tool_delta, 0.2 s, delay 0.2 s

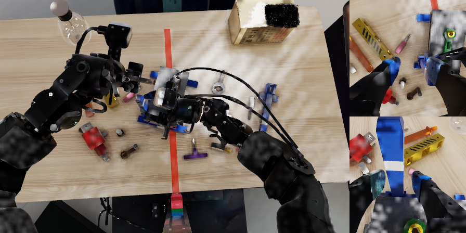R -79 641 180, -91 35 23, 23 -3 97, 32. L -110 543 226, 10 92 39, 98 -1 -22, 34. Camera 750, 1 98 22, 100 -1 0

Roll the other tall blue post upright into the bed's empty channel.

R499499472501499501499 L500500500500500500499
